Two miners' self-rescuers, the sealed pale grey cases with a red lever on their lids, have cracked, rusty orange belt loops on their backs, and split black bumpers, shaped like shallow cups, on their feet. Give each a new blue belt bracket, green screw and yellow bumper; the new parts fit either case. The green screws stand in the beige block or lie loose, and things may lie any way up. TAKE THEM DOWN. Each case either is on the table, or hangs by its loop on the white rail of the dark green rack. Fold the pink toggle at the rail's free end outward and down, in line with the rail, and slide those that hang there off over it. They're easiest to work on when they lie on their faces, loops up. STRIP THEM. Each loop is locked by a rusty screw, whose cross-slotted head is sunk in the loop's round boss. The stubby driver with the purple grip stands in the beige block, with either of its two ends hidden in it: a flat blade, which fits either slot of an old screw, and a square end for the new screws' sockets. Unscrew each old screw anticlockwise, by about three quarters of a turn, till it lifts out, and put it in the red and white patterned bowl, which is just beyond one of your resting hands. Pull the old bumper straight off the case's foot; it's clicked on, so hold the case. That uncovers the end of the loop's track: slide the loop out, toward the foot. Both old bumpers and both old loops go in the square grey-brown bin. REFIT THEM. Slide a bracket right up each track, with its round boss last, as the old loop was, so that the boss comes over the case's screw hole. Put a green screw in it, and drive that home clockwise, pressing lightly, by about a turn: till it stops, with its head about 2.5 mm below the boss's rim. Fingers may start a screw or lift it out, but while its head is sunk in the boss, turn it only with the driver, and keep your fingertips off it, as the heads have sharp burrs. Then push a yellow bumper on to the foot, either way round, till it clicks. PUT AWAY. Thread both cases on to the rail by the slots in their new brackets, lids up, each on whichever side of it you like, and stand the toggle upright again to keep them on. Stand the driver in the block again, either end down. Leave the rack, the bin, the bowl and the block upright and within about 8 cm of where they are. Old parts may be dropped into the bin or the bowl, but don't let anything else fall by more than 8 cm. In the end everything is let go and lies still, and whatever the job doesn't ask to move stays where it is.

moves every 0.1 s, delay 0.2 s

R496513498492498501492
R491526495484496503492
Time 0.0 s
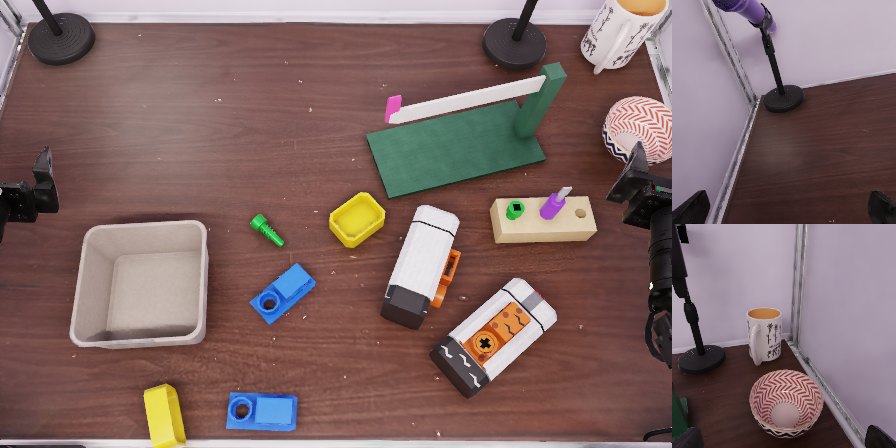C565 R604635341530508595595496470095 L391643345489521597597522506094

R482527491478494506495
R474520489476492510500
R468507490477490512500
R467499491477491514500
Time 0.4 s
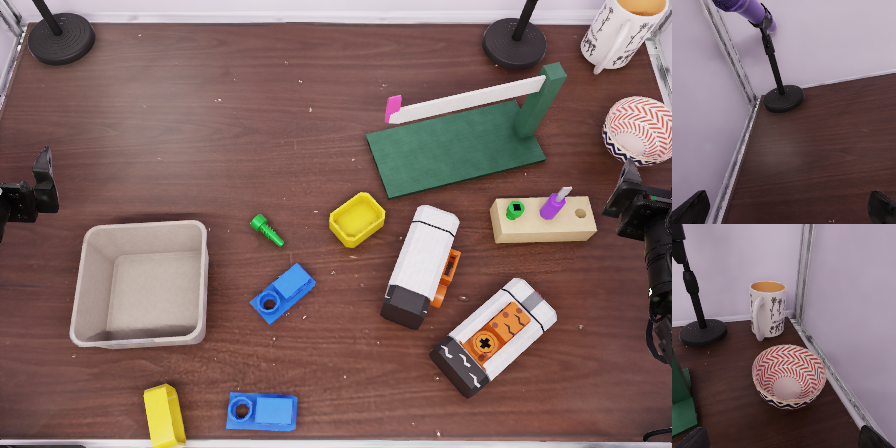C565 R600642338525524594597494476087 L391643345489521597597522506094

R466501490475492514500
R465502488474492513500
R466502487473493513500
R467500485474495512500
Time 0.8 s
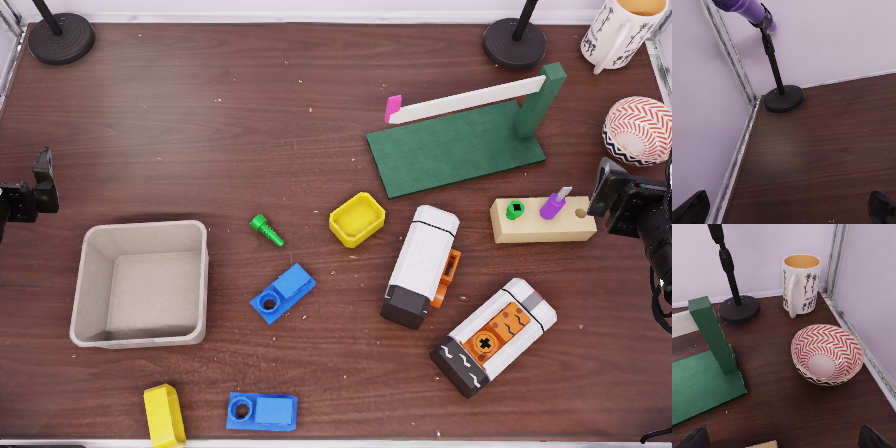C565 R589638338511543590599503486087 L391643345489521597597522506094

R467498485473496512500
R466500485472497512500
R465505483469499511500
R463508481467500511500
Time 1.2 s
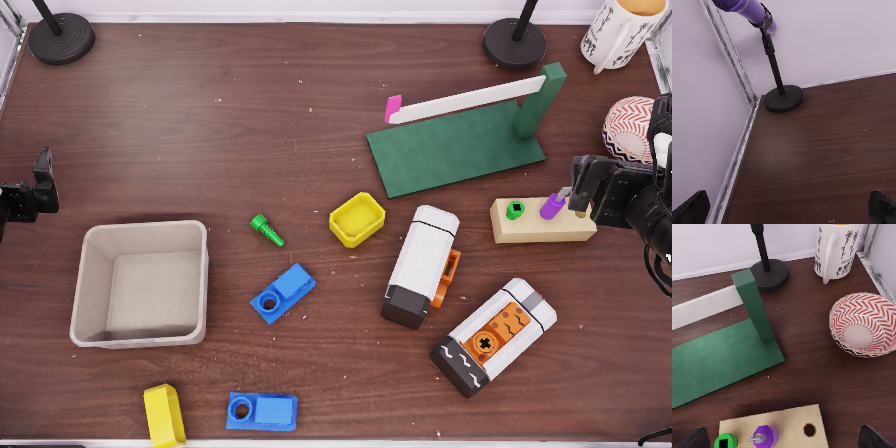C565 R578635336500563578599512491087 L391643345489521597597522506094

R459513479463502510500
R457516477460503510500
R454522475456506508500
R453525471454508506500
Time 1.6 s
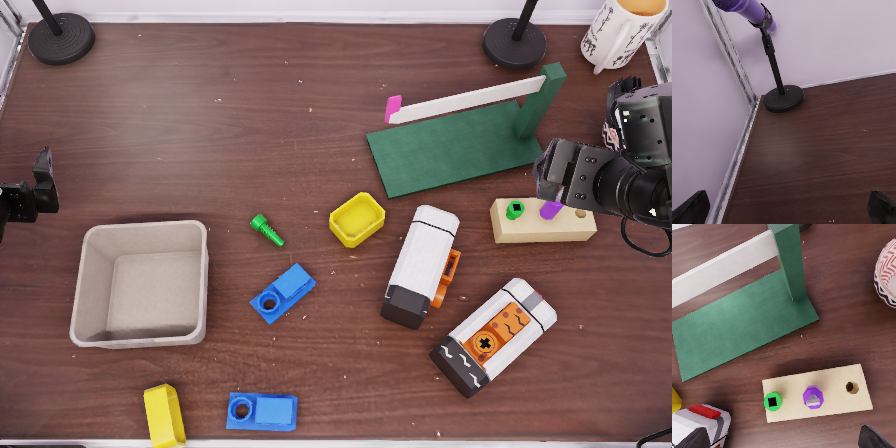C565 R565637334491583555598518488087 L391643345489521597597522506094

R451528470451511502500
R451529470450513499500
R454526476456513496500
R459523480462513494500
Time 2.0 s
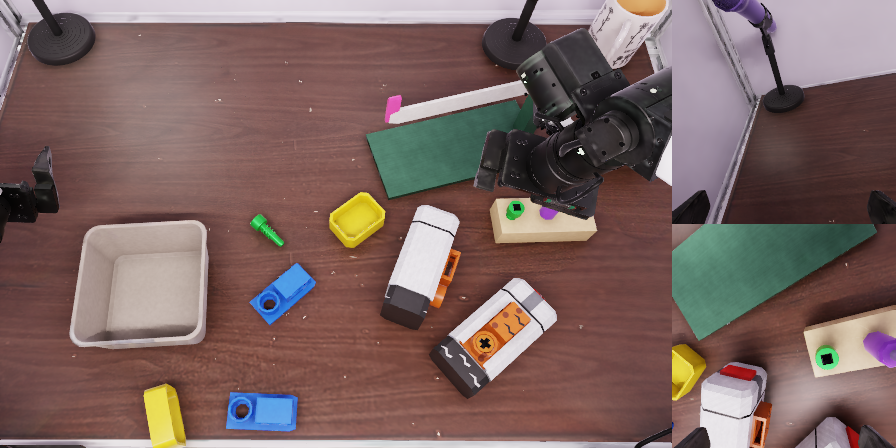C565 R548646331489598515596514475087 L391643345489521597597522506094

R471514487474509494500
R479507494484506496500
R492500493491503497500
R499495492494502497500
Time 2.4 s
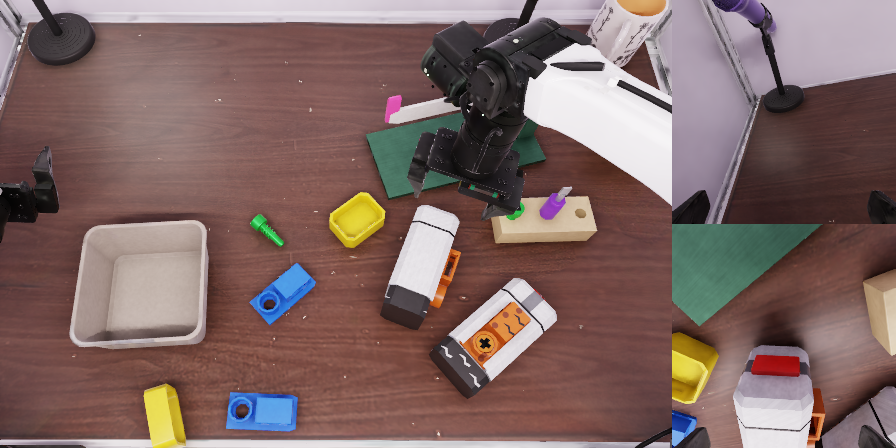C565 R534655332492599489594504465087 L391643345489521597597522506094

R502495491495501497500
R502495491496501498500
R502497492496501498500
R502498492496501498500
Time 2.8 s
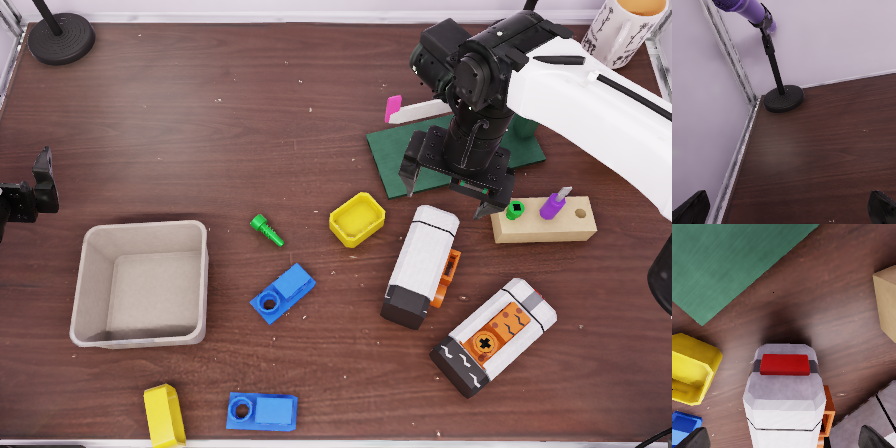C565 R534655332493599488593503464087 L391643345489521597597522506094

R502498493497501498500
R501499496
R500500498
hold
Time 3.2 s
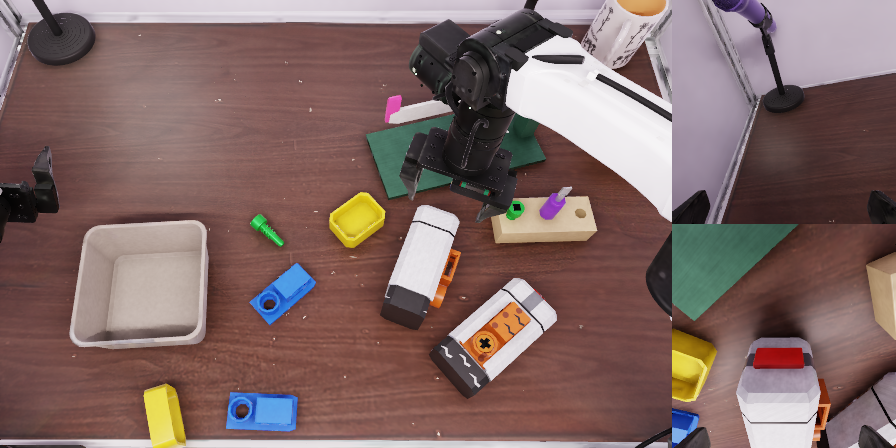C565 R534654330494599485593500463087 L391643345489521597597522506094

hold
hold
R497503503502500501500
R495507505
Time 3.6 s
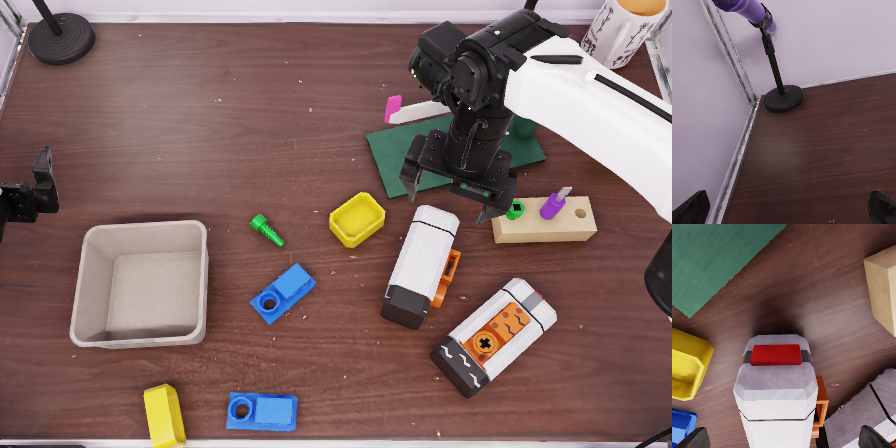C565 R534654330495599484593499463087 L391643345489521597597522506094

R491515505503500502500
R489523505503500502500
R490531502503500502500
R493537499
R497536496500500500500
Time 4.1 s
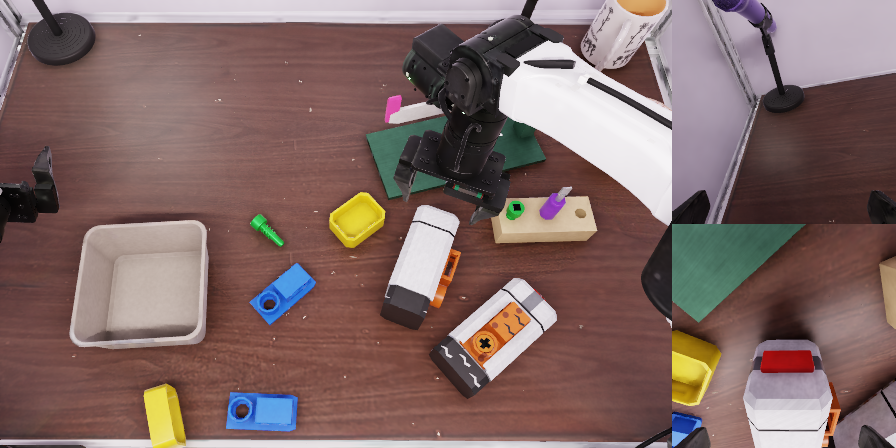C565 R532658331493599487593501463087 L391643345489521597597522506094

R498532497
R499523497500500500500
R501517496499500500500
R501511497
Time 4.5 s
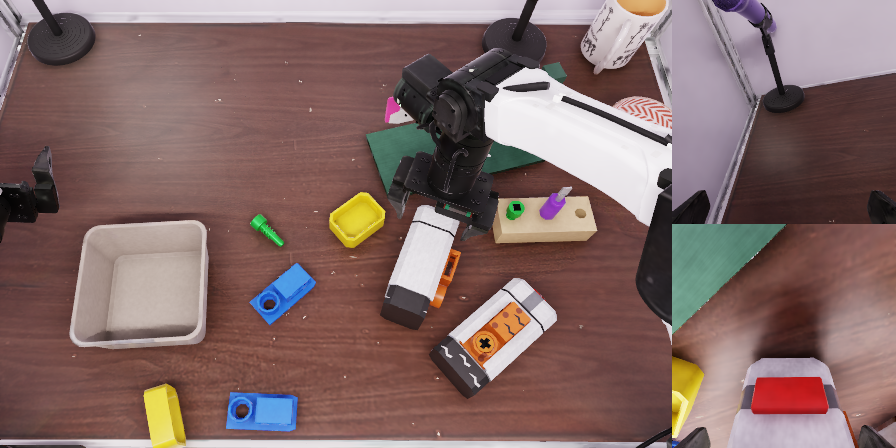C565 R532667329494599485593500463087 L391643345489521597597522506094

R502509497
R502508497
R502507498
R502507498
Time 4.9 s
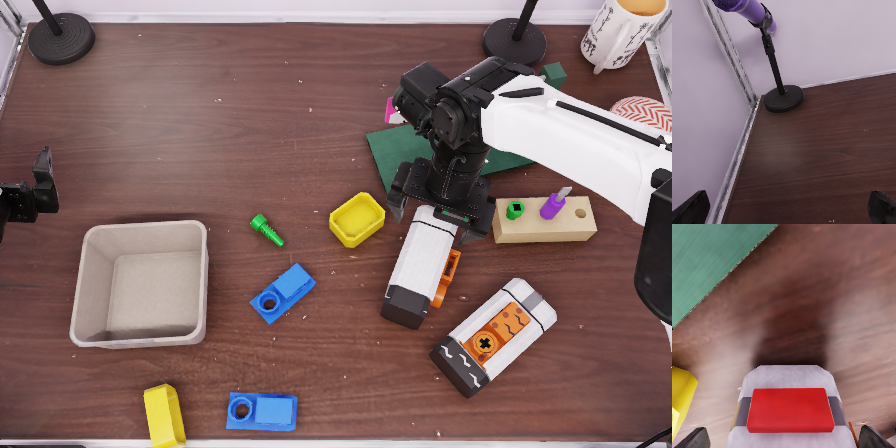C565 R531668329494599485593500463087 L391643345489521597597522506094

R502507498
R502506498
R501503499
hold
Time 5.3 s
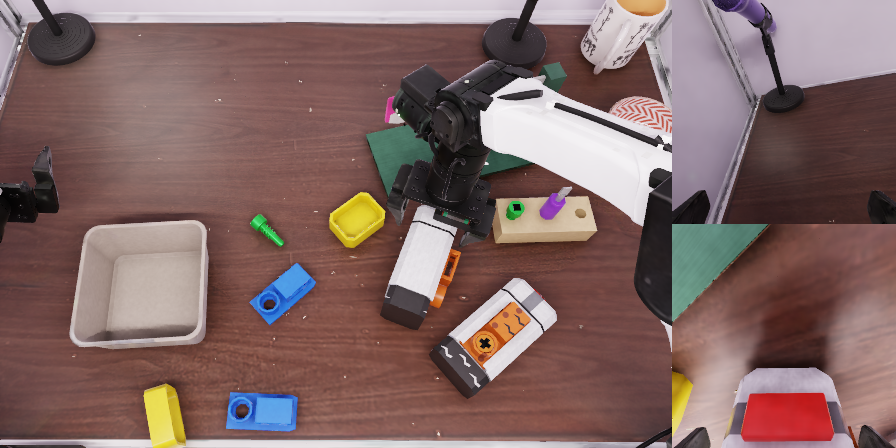C565 R532669328494599484593500463087 L391643345489521597597522506094

hold
hold
hold
hold
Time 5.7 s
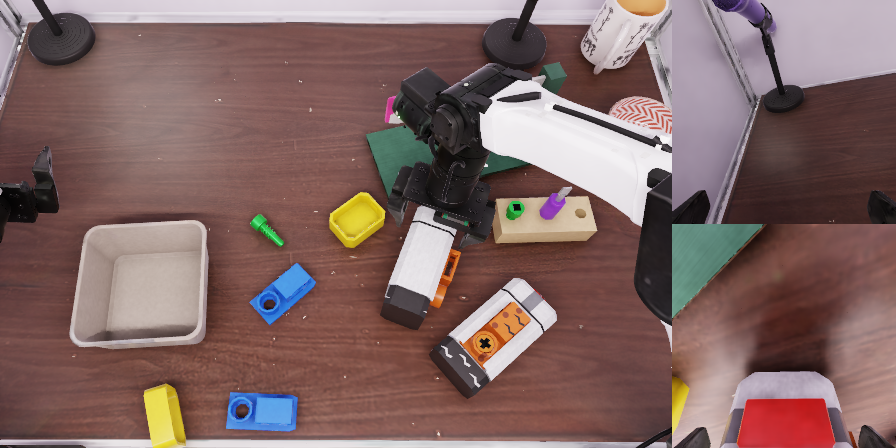C565 R532670328494599485593500463087 L391643345489521597597522506094

R500499500500500499460
R501499500500500499460
R500499500500500500460
R500499500500500500460
R500499500500500500460
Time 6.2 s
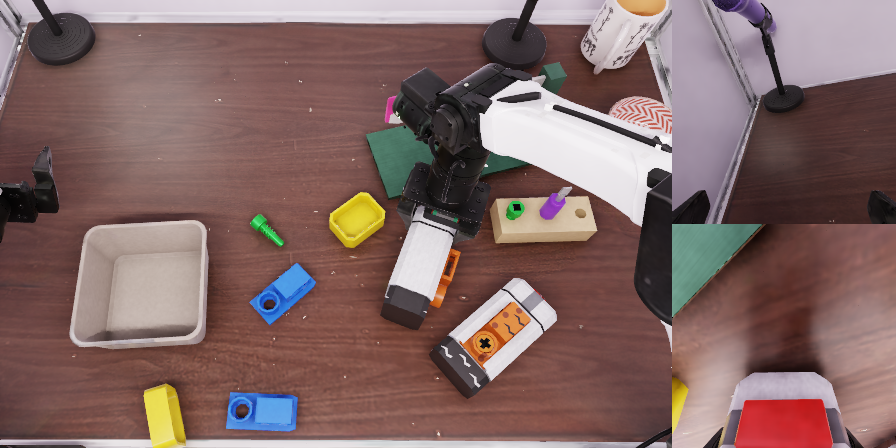C565 R532670328494599485593500463060 L391643345489521597597522506094

R500499500500500500460
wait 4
R502495497499500499490 L504507495492502498500
R504491495498499498490 L508514490484503497500
R504479494498498498490 L514492486482505494500
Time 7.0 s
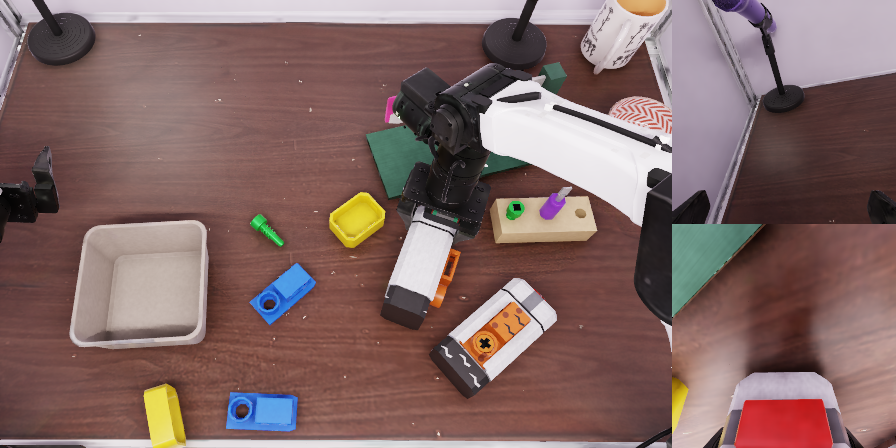C565 R532670328494599485593500463060 L391644344489523597597523506094

R505468493498497498490 L519463487485507492500
R500448495503492502490 L524431491491509490500
R496433496507486507490 L529420491492511488500
R493413493514478511490 L536429488489514486500
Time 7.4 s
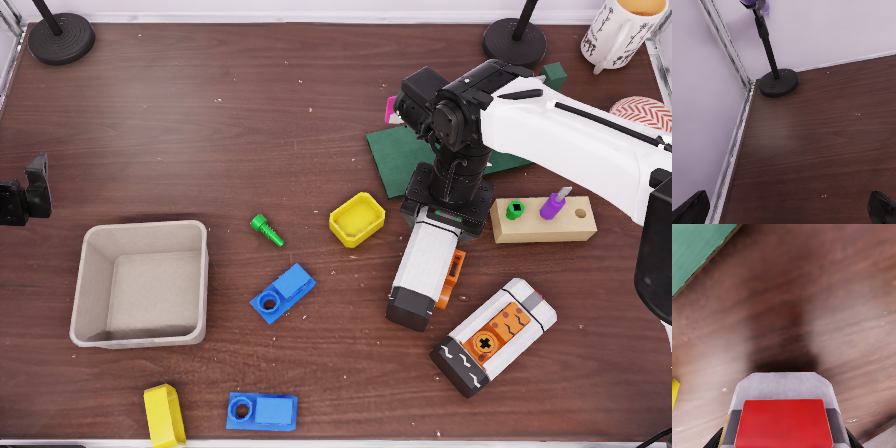C565 R533666327497598483593496464060 L392632342492531595598520502094

R491394491519473515490 L541437485487516484500
R488385489524466517490 L551450480484520480500
R487388488526461516490 L559456476483523477500
R486409486526454512490 L569468472480526473500
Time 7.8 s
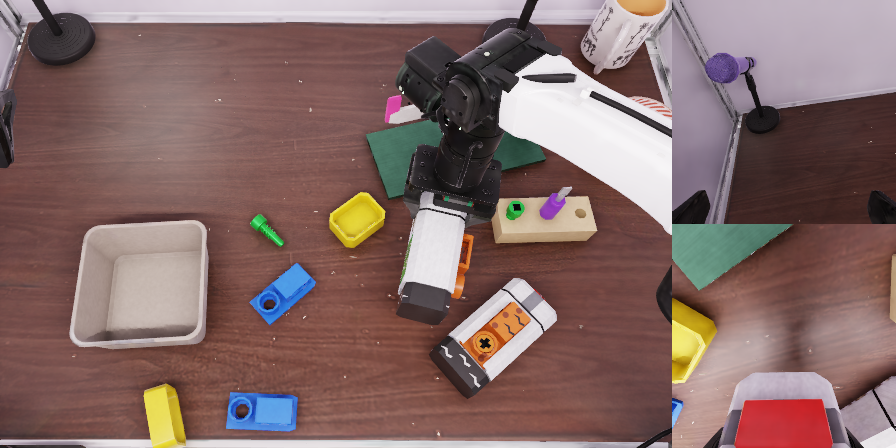C565 R530646326491599494598508484060 L401606341507534594599508489094

R485428484525448507490 L576479470476529471500
R481449483525441502490 L583492467471530469500
R478459483526435500490 L587497465467531468500
R476465482527431499490 L588497462464530469500
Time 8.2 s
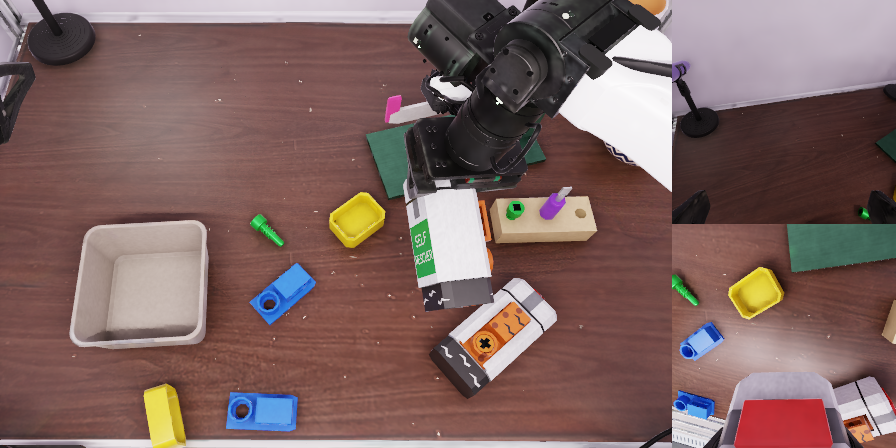C565 R525627321483598506594514531060 L421595336538542582592482466094

R476466481527429499490 L587494461461530470500
R476467482528429498490 L585492461459528473500
R475468483529428498490 L584490460458528475500
R474470484529428498490 L582491462458527478500
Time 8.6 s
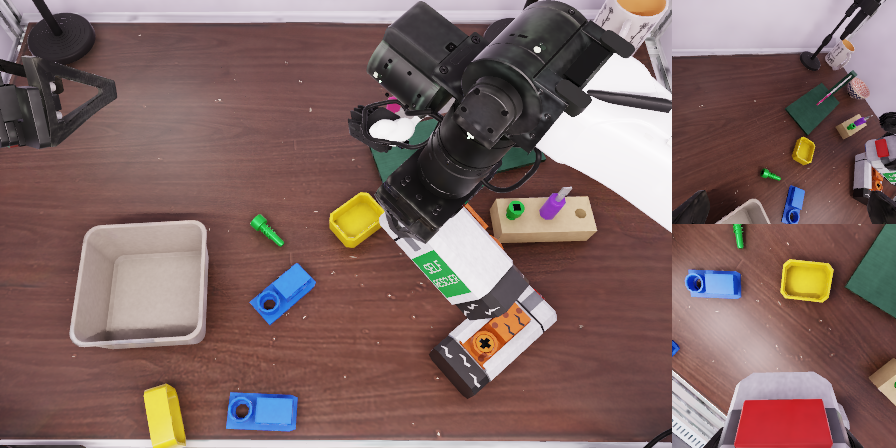C565 R517626312484598508555503583060 L447595328570550551571446455094

R474471484529428498490 L580491463458526480500
R474472485529429497490 L574502468462524483500
R474472486530430497490 L570512471466522485500
R470472488531430498490 L559530474470520489500
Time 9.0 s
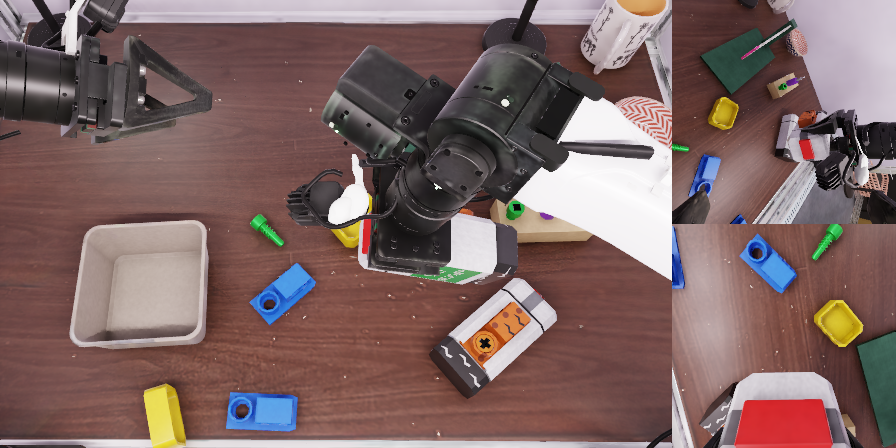C565 R510626304482598512489486598060 L472596322586549513550420466094

R466472490533431500490 L553539479475517490500
R466478490533435502490 L540541482479514493500
R467484489533439503490 L530539484482511495500
R477485491526455505490 L520521487488508496500
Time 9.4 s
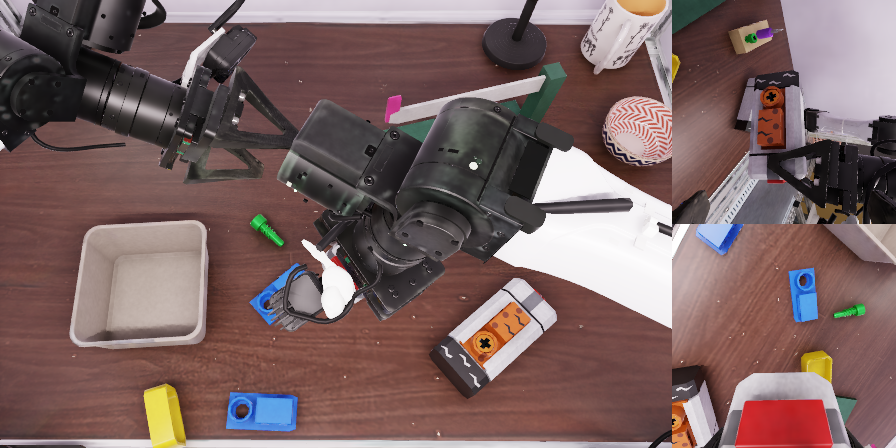C565 R502626296479596516430474567060 L487611317589544487542411483094

R485481495520470507490 L512508488493506496500
R488472504516484510490 L508498488496505496500
R491467510514492511490 L506495489496505496500
R491465513513496512490 L505496489496505496500
